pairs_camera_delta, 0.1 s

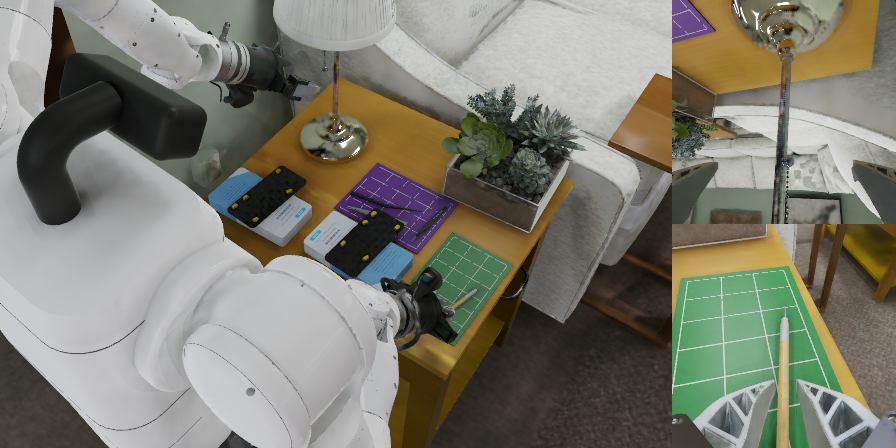R 188 152 1250, 58 3 81, 65 58 -48, 22. L -69 -289 1369, 68 -2 74, -60 -60 53, 88. Camera 1089, 0 -64 -77

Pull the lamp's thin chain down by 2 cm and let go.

R: grip=+2 | L: position x=+1 y=-6 z=+1 rotation rx=+2.6 ry=+2.0 rz=-1.5 grip=+1
